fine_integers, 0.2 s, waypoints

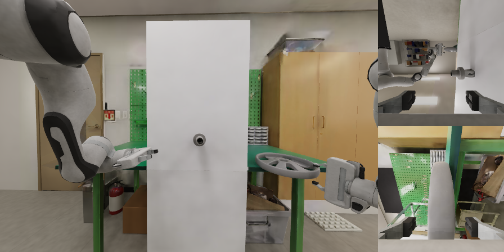R 668 -572 11, 94 34 4, 6 -3 -100, 78. L 623 217 115, 0 -98 19, 100 0 0, 78. Camera 119 45 254, 100 1 -2, 1 -100 1
66798,-57196,1120,-13408,9008,-9993,7785,62268,21652,11535,10666,10624,-12947,7800

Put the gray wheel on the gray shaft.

66815,-57209,1092,-13417,9019,-9999,7785,62263,21661,11521,10674,10634,-12945,7800
